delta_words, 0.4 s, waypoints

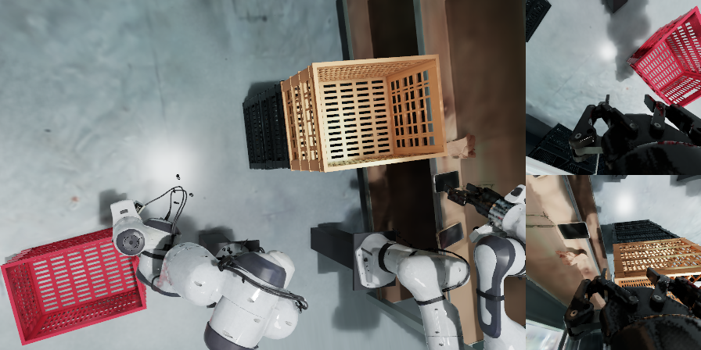R 959 991 -73, -3 94 35, -100 -2 -4, 88. L -52 1365 -184, -6 100 4, -53 0 -85, 79. Camera 1901, 30 95 -3, 95 -30 0

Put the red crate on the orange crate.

R right 0 tipaway 0 L left 104 down 92 near 62 ccw 20 tipleft 1 open 1
